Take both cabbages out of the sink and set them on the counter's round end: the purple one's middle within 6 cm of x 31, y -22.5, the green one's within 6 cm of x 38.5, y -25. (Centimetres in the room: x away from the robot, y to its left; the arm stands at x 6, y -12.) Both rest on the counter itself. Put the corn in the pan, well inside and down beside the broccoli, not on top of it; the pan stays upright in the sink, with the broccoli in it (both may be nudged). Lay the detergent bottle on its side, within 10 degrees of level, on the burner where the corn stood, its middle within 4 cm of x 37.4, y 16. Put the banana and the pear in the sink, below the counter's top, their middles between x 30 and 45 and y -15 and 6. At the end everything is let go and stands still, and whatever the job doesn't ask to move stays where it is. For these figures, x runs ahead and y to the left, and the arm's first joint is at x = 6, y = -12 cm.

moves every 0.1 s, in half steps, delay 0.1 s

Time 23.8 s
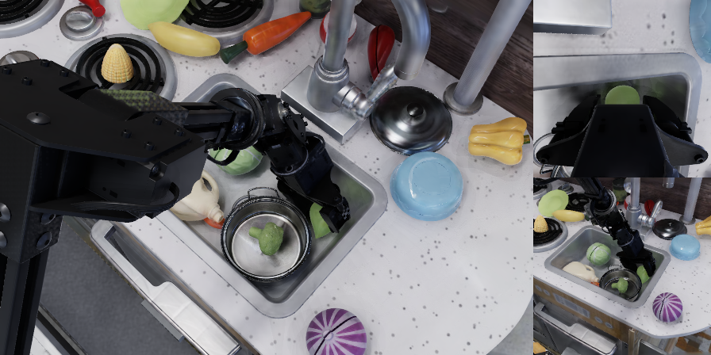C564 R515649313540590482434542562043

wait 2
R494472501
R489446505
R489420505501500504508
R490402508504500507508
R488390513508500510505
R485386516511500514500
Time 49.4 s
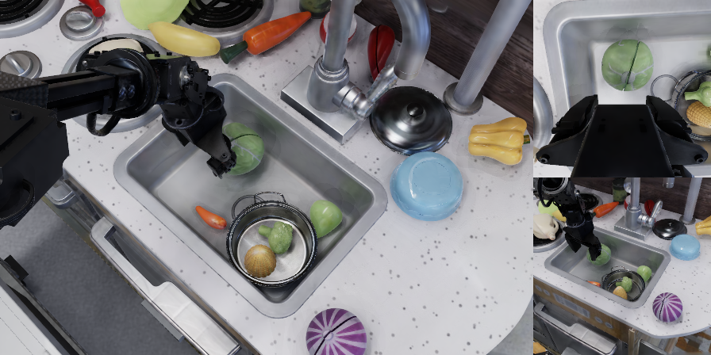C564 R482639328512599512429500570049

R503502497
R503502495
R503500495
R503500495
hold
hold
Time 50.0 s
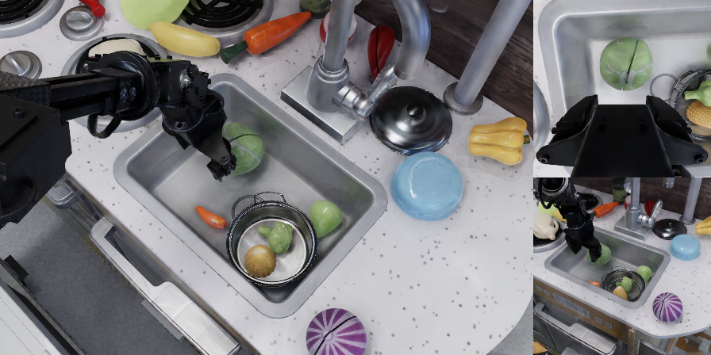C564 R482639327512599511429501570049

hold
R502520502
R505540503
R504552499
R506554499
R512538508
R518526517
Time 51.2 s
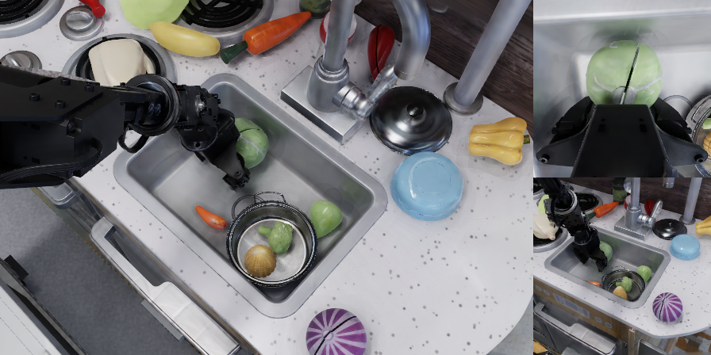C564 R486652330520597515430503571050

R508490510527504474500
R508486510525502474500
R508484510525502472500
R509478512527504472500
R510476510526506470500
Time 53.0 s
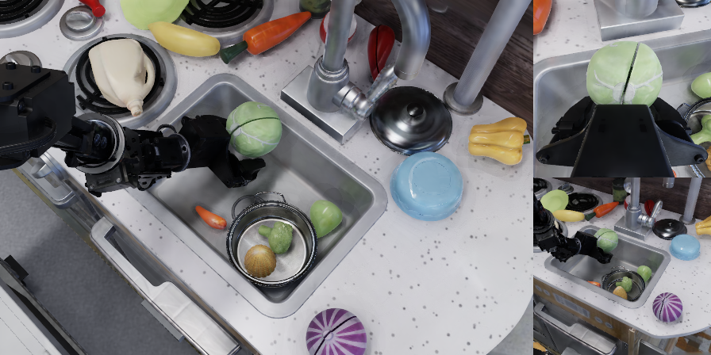C564 R493644332563566542444501583050

hold
R513494487495508507500
R525490472489514517500
R535484466491520523500
R541486462493522522500
R546490457494524520500
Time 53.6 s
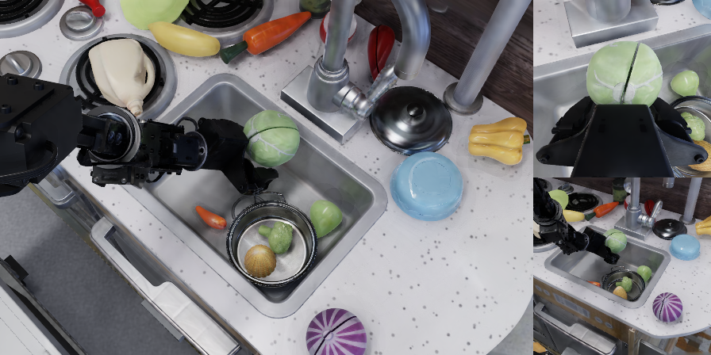C564 R498642327560574530451503587050

R552492456494528520500
R550494458496530519500
R549494461498532517500
R542496468500536508500
R535496474502540502500
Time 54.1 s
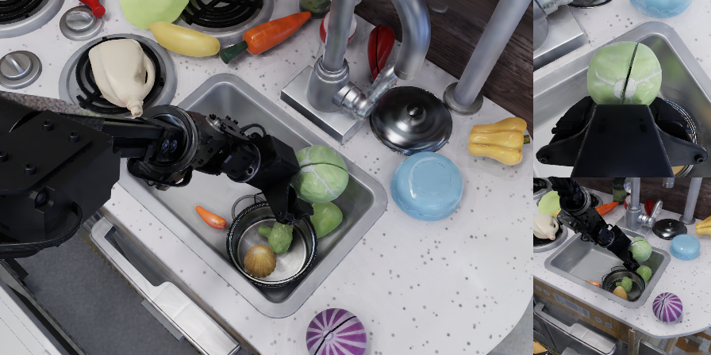C564 R508640316552584511474503596050

R524498480502540500500
R517500484500540502500
R507500492502540502500
R501502496502540500500
R497504497500538502500
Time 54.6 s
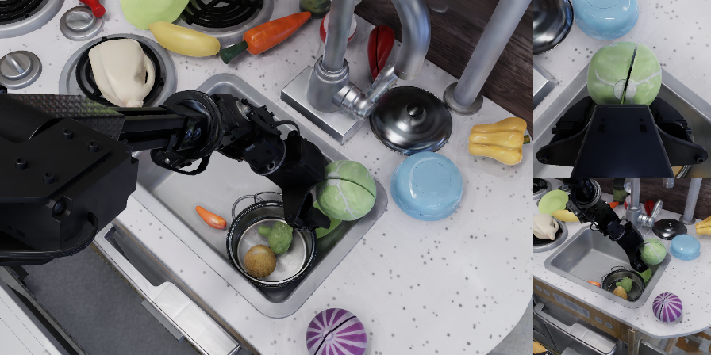C564 R514637313554584494508501600050

R496502499500538502500
R497500495501538504500
R496498493501538506500
R498494490504536507500
R502492489506534507500
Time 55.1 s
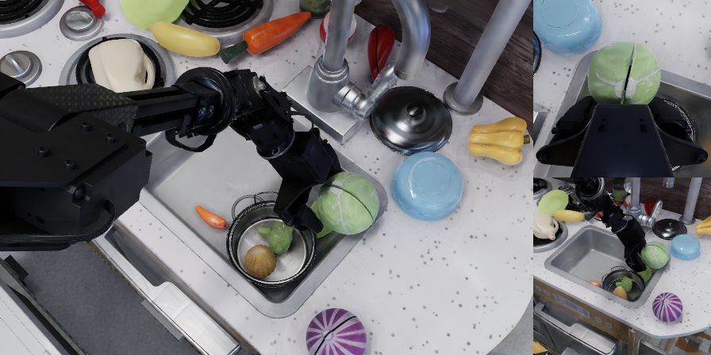C564 R513636311547585477541502591050

R505490487506528511500
R512488481509524512500
R517490474508522510500
R521488475508520510500
R525492472506514509500
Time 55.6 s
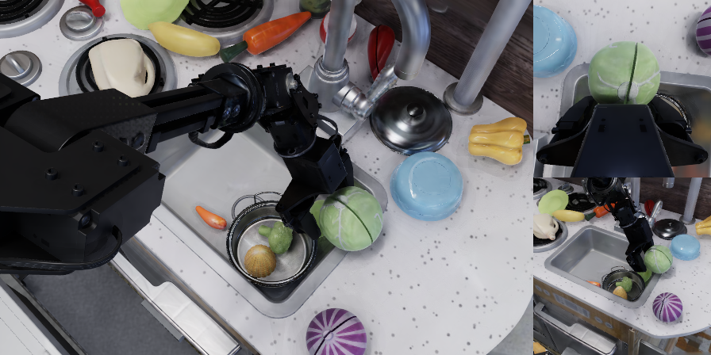C564 R514634307533590473560502580050

R530498469505510505500
R532502466505508503500
R529504465503506503500
R528504467503506503500
R522504471503506503500
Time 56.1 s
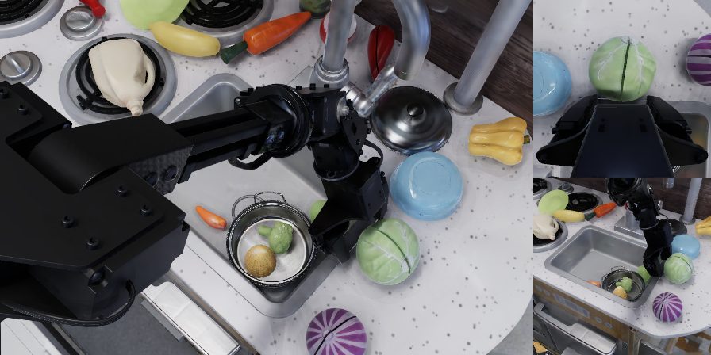C564 R522633300528592474565502576050

R515506476503506503500
R509504484
R505506487
R506506489
R507506486503502503500
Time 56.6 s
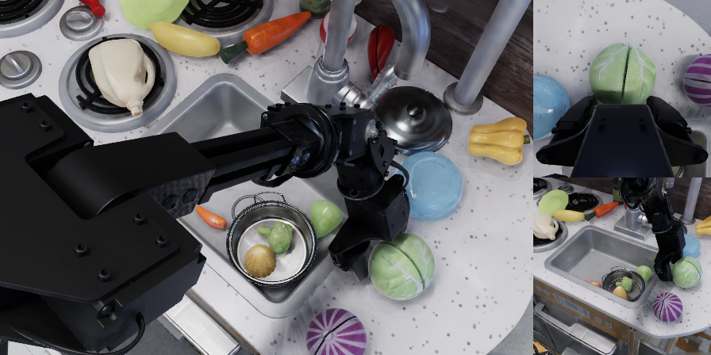C564 R525633297526593474567502574050

R507506486
R509504486
R508504488
R503504493
R499504496
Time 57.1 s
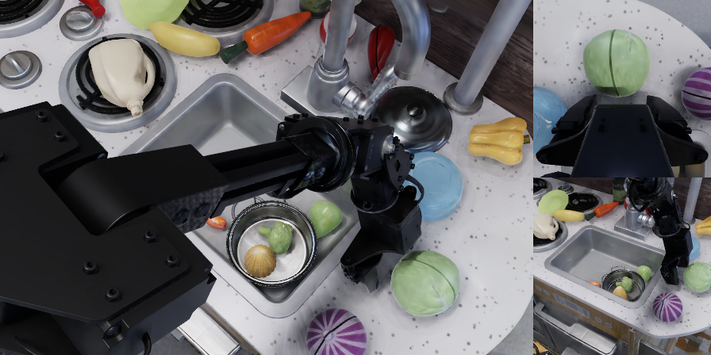C564 R528633294525594475568502574050

R498504498
R498506498
R496506499
R498504498
R498504498
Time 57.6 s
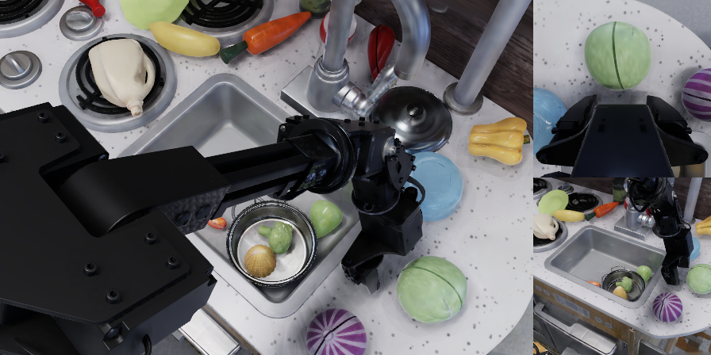C564 R528633294525594475568502574050

hold
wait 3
R481466518503496505500
R465432538504490509500
R456434553506486507500
R454454563509486504500
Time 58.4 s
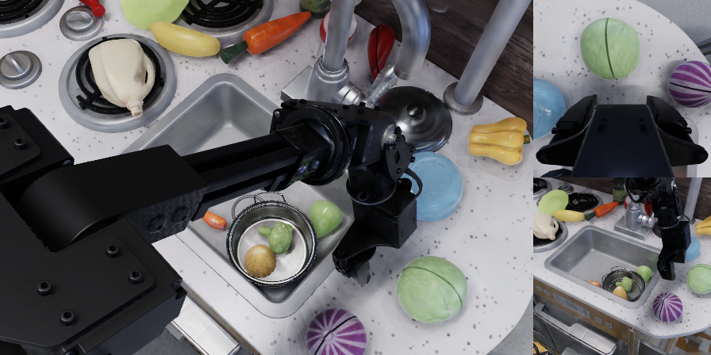C564 R524627296520595477567504574050

R454472559505486505500
R454482559503488503500
R450488562505488505500
R448494561505488505500
R448496561505488505500
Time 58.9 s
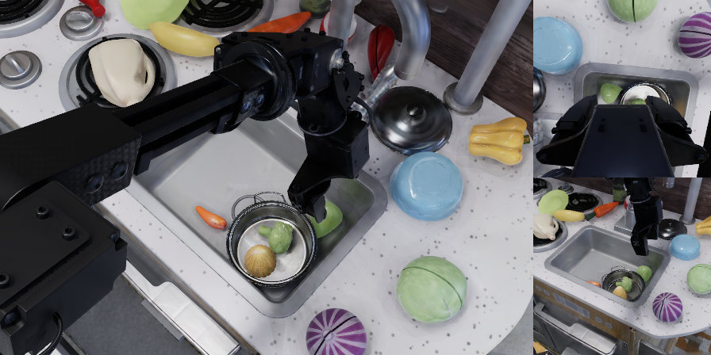C564 R513622309517597484558503581050

R446498563503488505500
R448498561503490505500
R448502561503490505500
R448500562504488507500
R448500561504488507500
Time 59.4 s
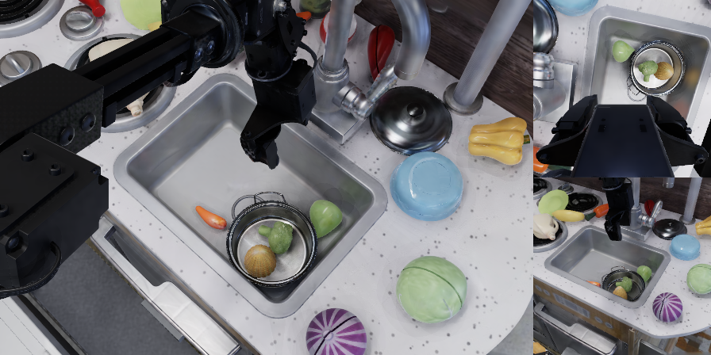C564 R501621323514598489551502586050

R450500562503490505500
R449500564503490505500
R451500564503490505500
R451502564503488505500
R451502566504490507500
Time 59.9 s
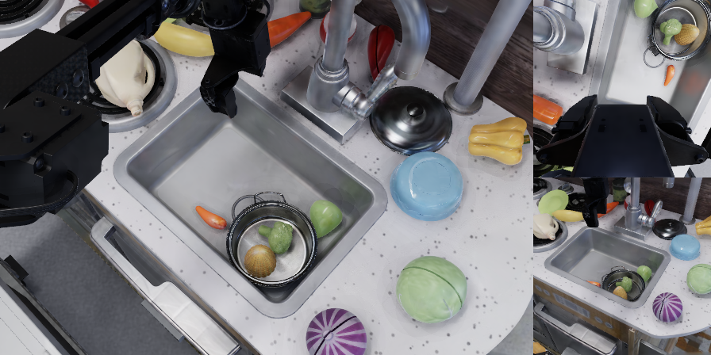C564 R491621337509599493544502590050

R454502563504490507500
R454504563503490505500
R456504563503490505500
R459504556503490505500
R468504540501492504500
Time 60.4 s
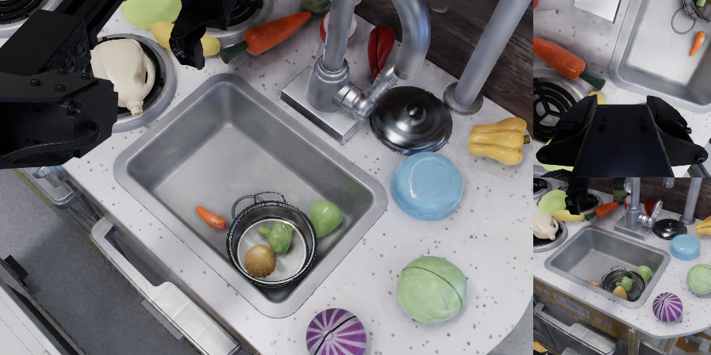C564 R481621352504600498538501593050

R476510530500494502500
R479514527
R480516523500496502500
R480514521
R483512516500496502500
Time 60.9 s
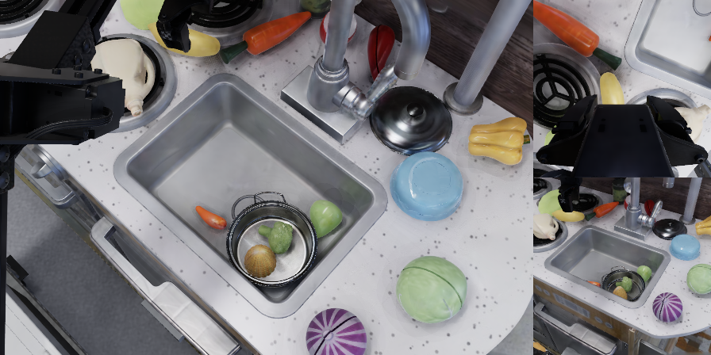C564 R477623359502600499535500594050

R487510513
R487508513
R487506513500498502500
R485508514
R488506509
